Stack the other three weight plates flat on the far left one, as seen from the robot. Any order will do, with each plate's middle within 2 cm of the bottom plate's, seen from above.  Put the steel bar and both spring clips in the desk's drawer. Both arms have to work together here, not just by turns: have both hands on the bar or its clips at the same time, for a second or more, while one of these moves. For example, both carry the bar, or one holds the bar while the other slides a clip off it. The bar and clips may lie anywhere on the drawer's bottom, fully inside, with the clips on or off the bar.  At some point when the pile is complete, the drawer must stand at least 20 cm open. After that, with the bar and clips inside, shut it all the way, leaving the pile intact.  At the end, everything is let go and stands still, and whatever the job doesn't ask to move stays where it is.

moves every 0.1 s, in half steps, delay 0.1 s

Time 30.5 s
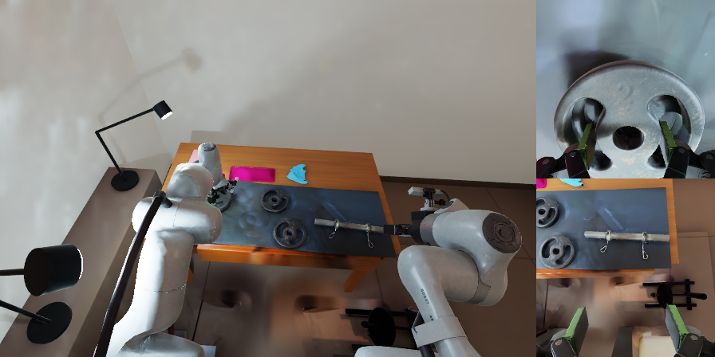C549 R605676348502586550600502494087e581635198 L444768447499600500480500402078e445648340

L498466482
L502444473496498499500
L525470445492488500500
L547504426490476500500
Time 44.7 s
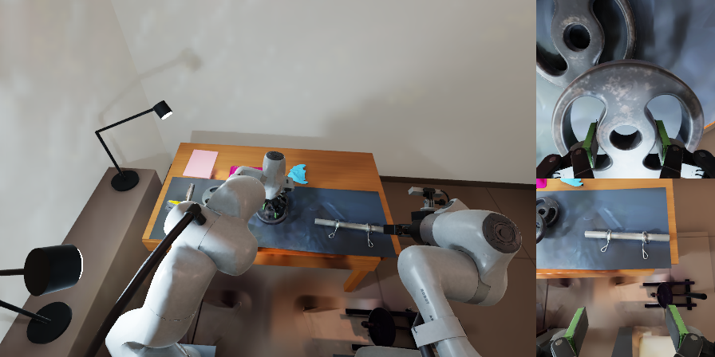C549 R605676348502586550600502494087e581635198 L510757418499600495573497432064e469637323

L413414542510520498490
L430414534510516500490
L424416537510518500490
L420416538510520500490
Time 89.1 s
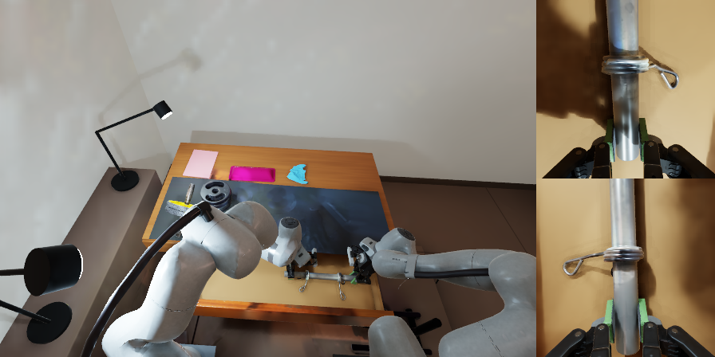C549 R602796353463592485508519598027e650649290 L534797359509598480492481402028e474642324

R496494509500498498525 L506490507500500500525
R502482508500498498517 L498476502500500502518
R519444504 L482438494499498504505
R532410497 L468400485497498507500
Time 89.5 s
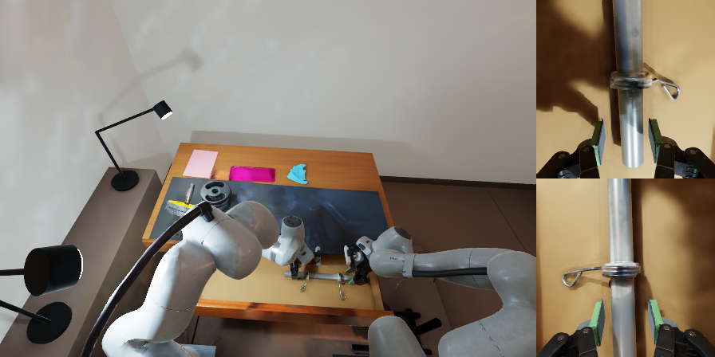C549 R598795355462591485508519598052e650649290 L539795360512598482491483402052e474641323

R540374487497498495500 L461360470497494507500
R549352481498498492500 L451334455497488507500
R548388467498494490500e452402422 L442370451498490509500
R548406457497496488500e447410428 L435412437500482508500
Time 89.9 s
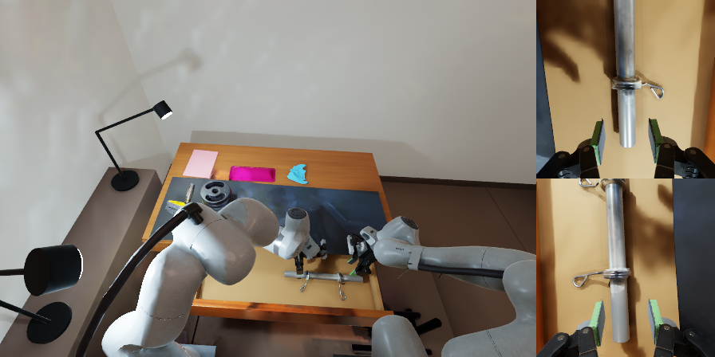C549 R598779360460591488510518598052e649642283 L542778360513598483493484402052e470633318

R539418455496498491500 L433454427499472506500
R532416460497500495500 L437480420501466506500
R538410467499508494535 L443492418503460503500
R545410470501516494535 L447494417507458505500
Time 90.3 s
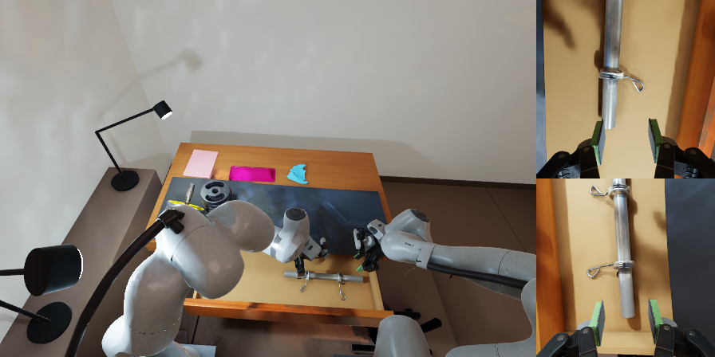C549 R601765359462592490512516598053e645634272 L540769353515598486505485401052e466624309

R544424468501518494534 L448492423507462505500
R546436469503526493520 L447488419507458505500
R545444472505534493507 L445486416509452502500
R544446478507540492500 L442486412511446502500
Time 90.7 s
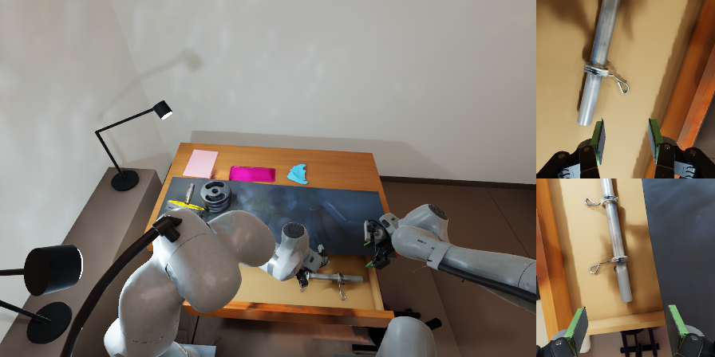C549 R606750360462592499524511596087e639627259 L540770344518598492524488404052e466621303

R543446482509544494500 L439486407511444504500
R539452483509544494500e448474421 L437486407511442504500
R535458484507542496500 L437486411511442504500
R523472483506532499500 L438484415513444503500
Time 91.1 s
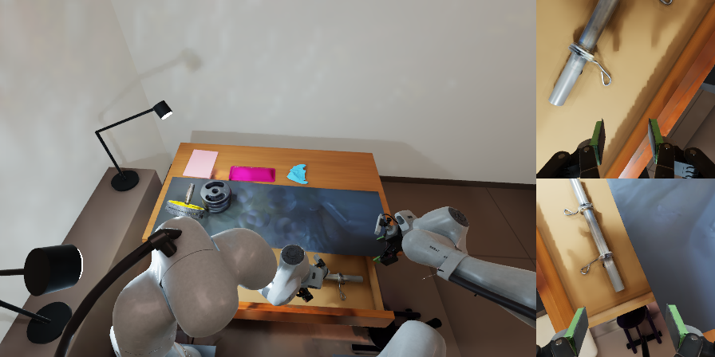C549 R613739361467593515545502589087e633624246 L539770331519598502550492414052e467618294

R513484483502522502500 L439484417513444503500
R500500484501512504500 L441484417513444501500
R494508483499506504500 L444484412510442500500
R490514482 L446508412508446498460e504494387
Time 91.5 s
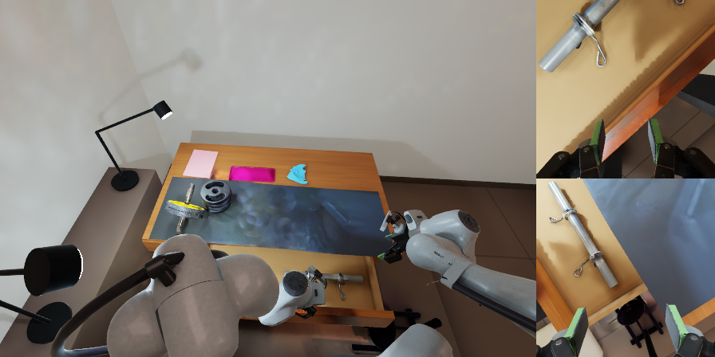C549 R616734361471593522556498583087e629622240 L537769321517598514570498429052e470616282

R490516482 L447534409508446498460e527510390
R492516481 L448544421506456499460e533518409
R494516481 L451572453505470503464
R494514483 L453590492505482505480
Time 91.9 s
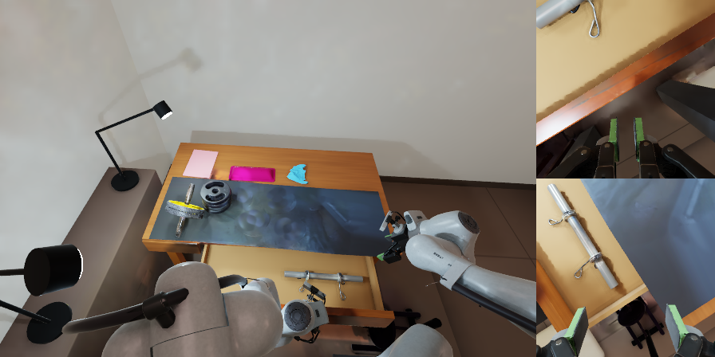C549 R615734361471593523557498582087e629622240 L536771306516597520584497445016e473617269

R497510486 L454590516505488505488
R498506492 L462576541503490505500
L470558558503492505500
L479534572501492504500
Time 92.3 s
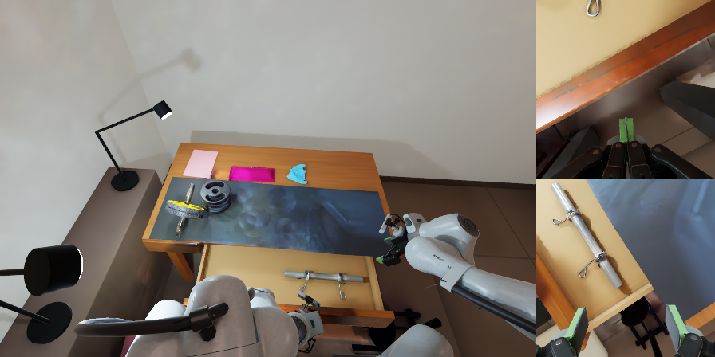C549 R615736359469593522558500582087e629622239 L534783304515596522586498449000e483624267

L481516580501494504500
L481506588
L480500595
L478500603501502506500
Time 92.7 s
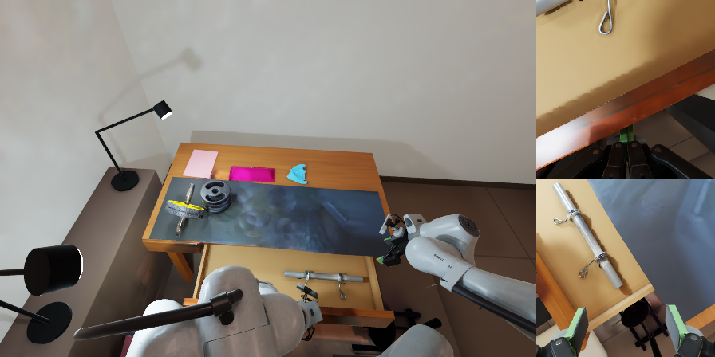C549 R615736359469593522557500582087e629622239 L535786313515596522588497452000e488628273

L479500619501502506500
L478500615504502507500
L479500619504500507500
L480502621504500507500
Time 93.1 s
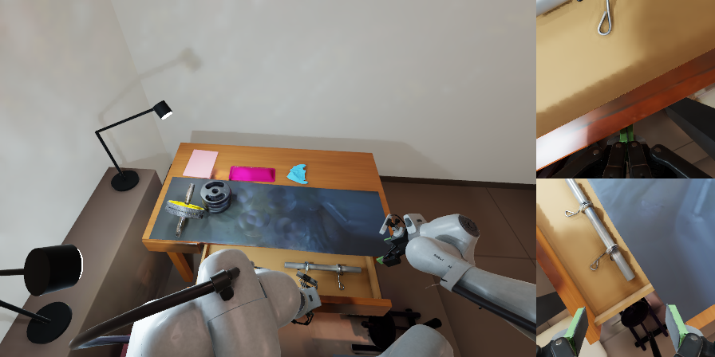C549 R615736359469593522557500582087e629622239 L536785325516596522587497451000e487628282

L477504611502502508500
L478504615502502508500
L477504620502502508500
L478504613502502508500
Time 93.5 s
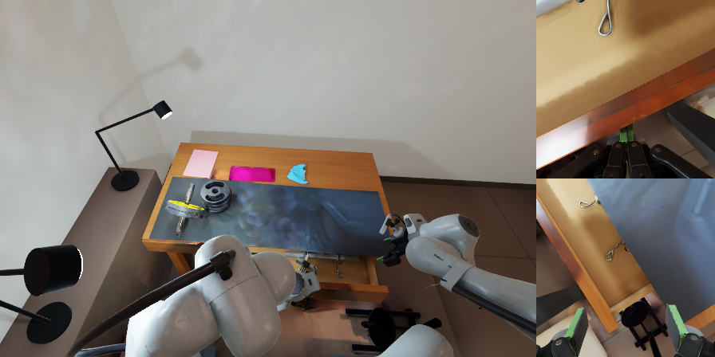C549 R615736359469593522557500582087e629622239 L537785338516596522587497452000e486630291

L479504617502502508500
L477504620502502508500
L478504613502502508500
L477504611502502508500
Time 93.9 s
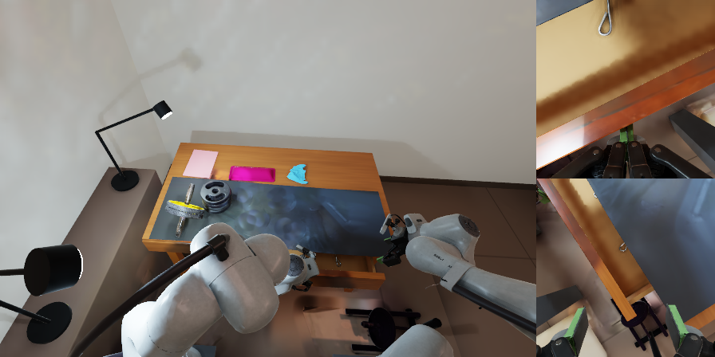C549 R615736359469593522557500582087e629622239 L538785352515596522588497452000e484631300

L478504603502502508500
L476504587502502508500
L476506577502502508500
L473506565502504508500
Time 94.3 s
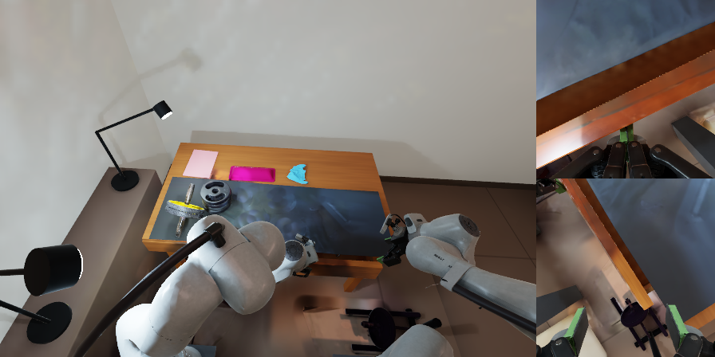C549 R615736359469593522557500582087e629622239 L539785363515596522588497452000e482634307

L472506551502504508500
L472506547502504508500
L471506543500504508500
L470506541500504508500
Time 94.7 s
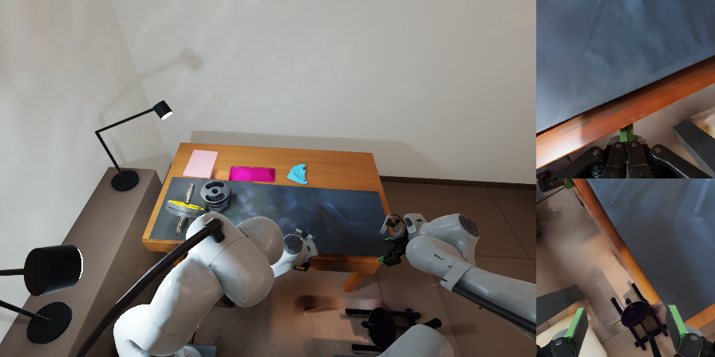C549 R615736359469593522557500582087e629622239 L539785369516596523588497452000e481635310

L470506539500504508500
L468506540502504508500
L468506540502502508500
L468506542502502508500
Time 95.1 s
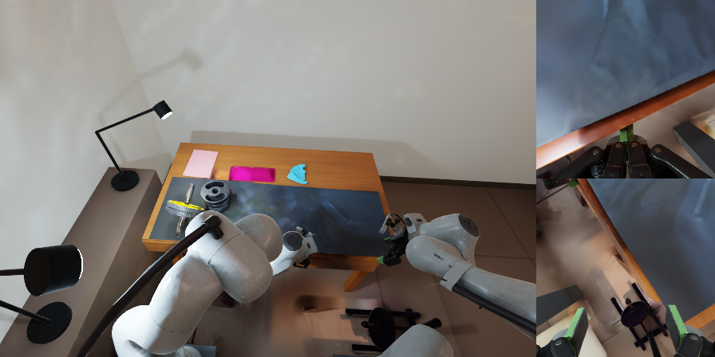C549 R615736359469593521557500582087e629622239 L540785371516596522588497452000e480636312

L469504537502504508500
L467504538502504508500
L467504538502504508500
L467504538502502508500
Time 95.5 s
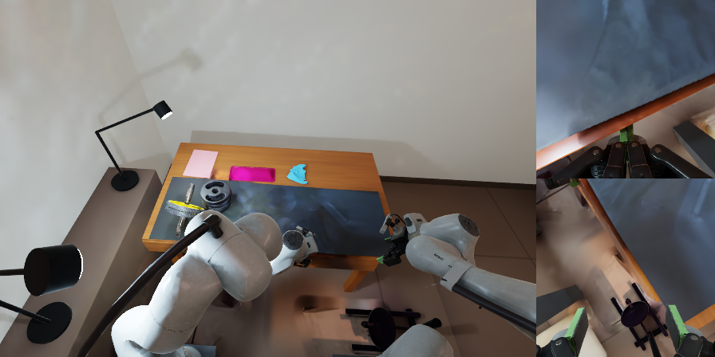C549 R615736359469593521557500582087e629622239 L540785372516596522588497452000e480636312

L467504538504502507500
L467504538504502507500
L467504538504502507500
L467504538504502507500
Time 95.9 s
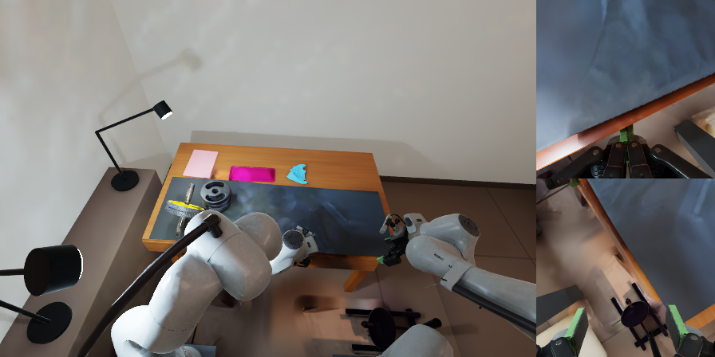C549 R615736359469593521557500582087e629622239 L540785371515596521587497451000e480636313

L467504538503500505500
L467504538503500505500
L467504538503500505500
L467504538503500505500
L467504538503500505500
L467504538503500505500
L500500500500500500500
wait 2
L492502502
L486504501
L484506501
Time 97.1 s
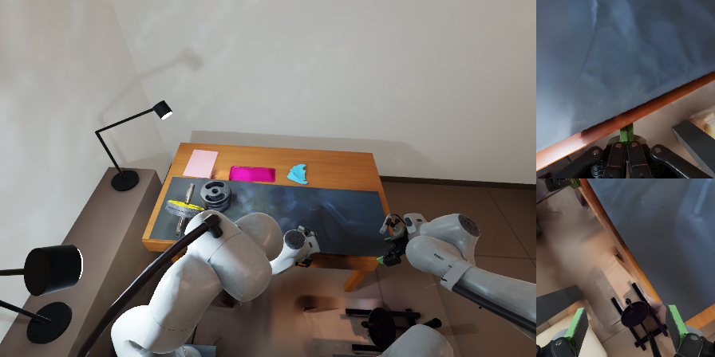C549 R615736359469593521557500582087e629622239 L542785371516596521587496450000e480636313

L484506501
L486504501
L488502501
L492498500
L492498502
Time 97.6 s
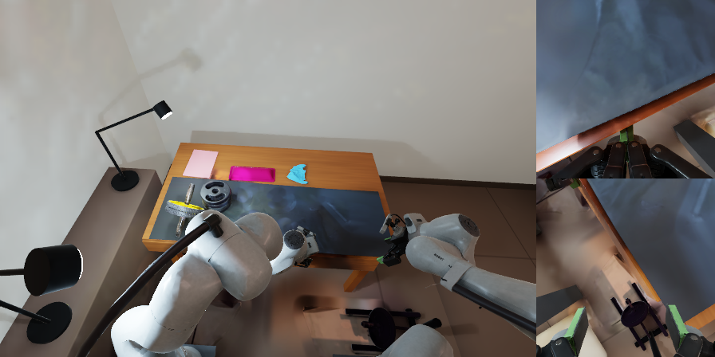C549 R615736359469593521557500582087e629622239 L541786371516597521587497451000e480636313

L494496501
L493492485
L494486471
L489456441500500500540
L489424412500500500540
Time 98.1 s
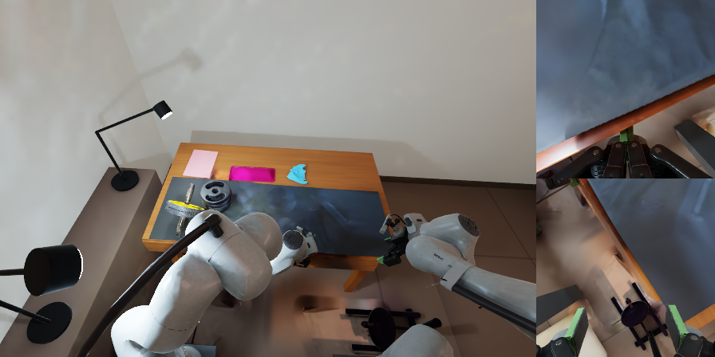C549 R615736359469593521557500582087e629622239 L539786371515597521587497451000e480635312

L485378405500500500540
L477340407500498500540
L476366428498498500540
L467364434496496501540
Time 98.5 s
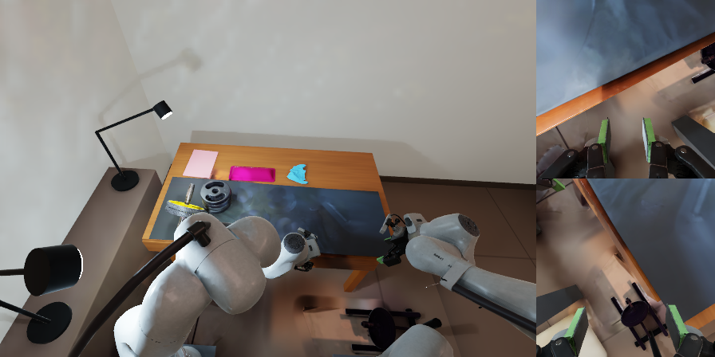C549 R615736359469593521557500582087e629622239 L539774364516596523586497450046e475627304

L463368436496498501535
L470388439496500501522
L477406442496502501509
L484438448
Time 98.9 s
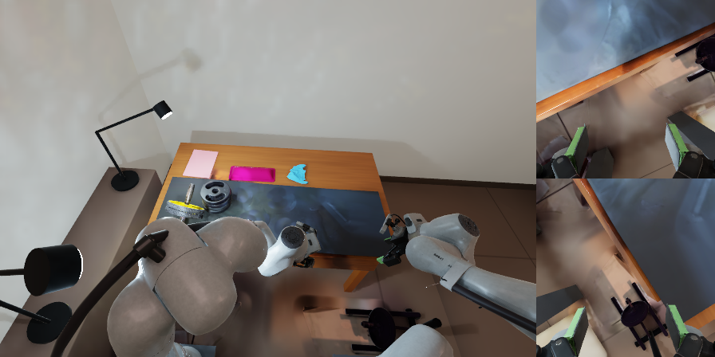C549 R615736359469593521557500582087e629622239 L535756361516596523588497452087e463616295

L491466457
L496486462
L500494465497504503500
L503496469
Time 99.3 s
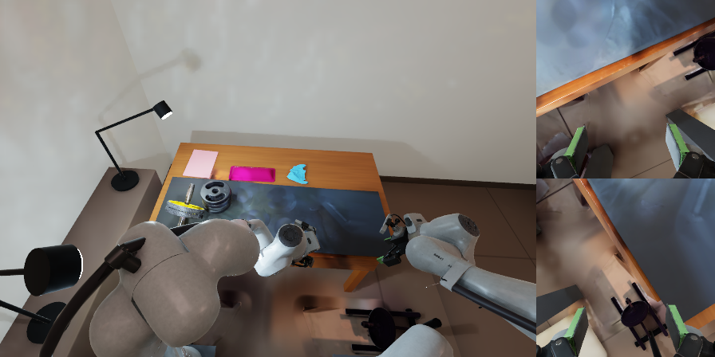C549 R615736359469593521557500582087e629622239 L534751358516596523588497453088e458613291

L504494471
L504492472
L500490482
L498490490
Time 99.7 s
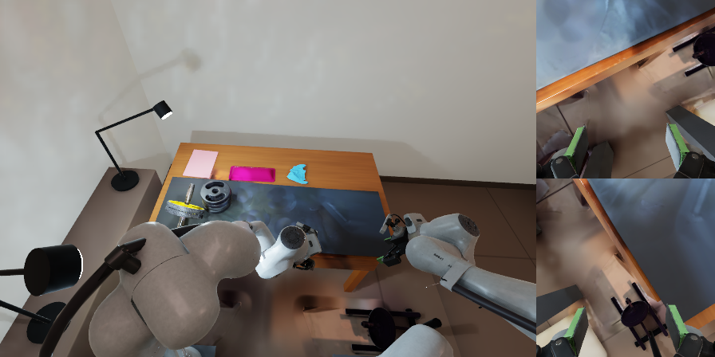C549 R615736359469593521557500582087e629622239 L534751355515597521587497451088e458613290

L495492497
L496496501
hold
L499504504
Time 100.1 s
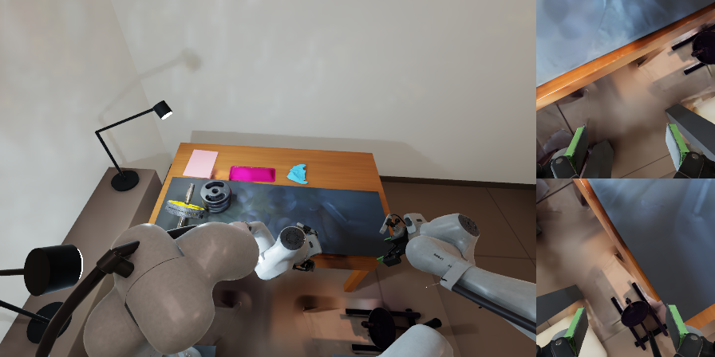C549 R615736359469593521557500582087e629622239 L534750354515597521587497451088e456612289

L501504504
L501504506
L501504506
L501504506
L501504506
L501504506
L501504506
L501504504
L503504503
L503504503
L503504503
L503504503
L503504503
L505502503
L505500503
L505498503
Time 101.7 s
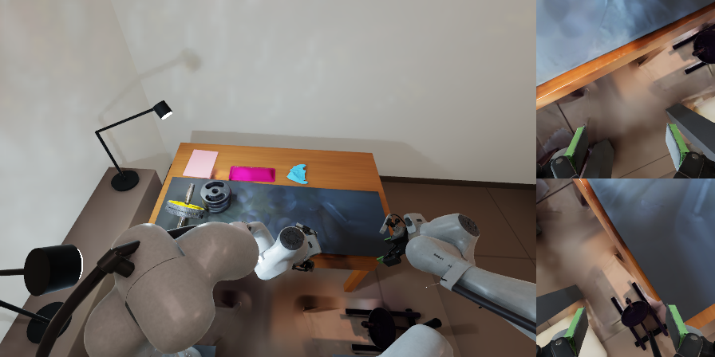C549 R615736359469593521557500582087e629622239 L533750354515597521587497451088e456612289

L505498503
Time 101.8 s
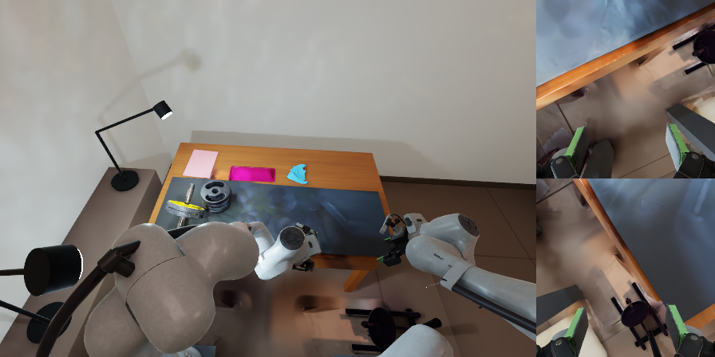C549 R615736359469593521557500582087e629622239 L534750354515597521587497451088e456612289

done
